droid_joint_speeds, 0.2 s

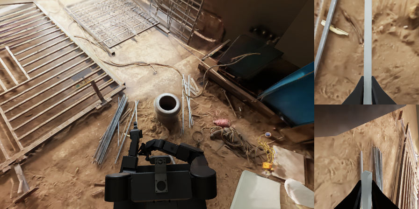R joints -33 9 72 -78 60 31 -37, 293 149 208, -23 81 -53, 22 58 79, 14. L joints 17 0 -8 74 2 13 -77, 461 164 160, 24 1 -97, 7 -100 1, 10. Camera -111 28 1559, 53 -3 -85, -5 -100 0

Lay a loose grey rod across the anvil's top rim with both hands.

[-0.02, 0.01, -0.01, -0.06, -0.01, 0.08, 0.01, 1.00, 0.00, 0.00, 0.00, 0.07, -0.01, 0.02, -0.07, 1.00]
